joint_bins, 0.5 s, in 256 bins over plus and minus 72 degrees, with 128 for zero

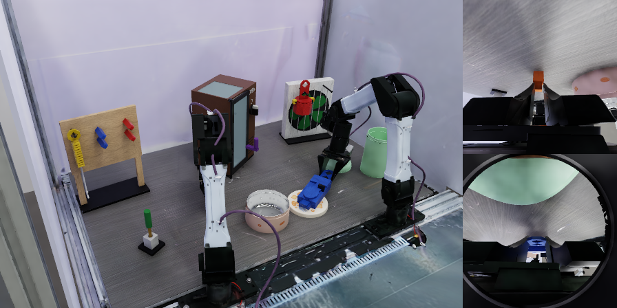R joints -4 105 65 -58 -15 56, 265 -254 34, -12 26 -96, -88 -48 -2, 38. L joints -23 121 94 -68 -1 1, 319 176 44, -8 5 -100, -41 -91 -1, 16. Camera -624 606 853, 75 -40 -52, -47 -88 0

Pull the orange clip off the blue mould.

128 128 128 128 128 128 0 128 129 131 126 128 128 0
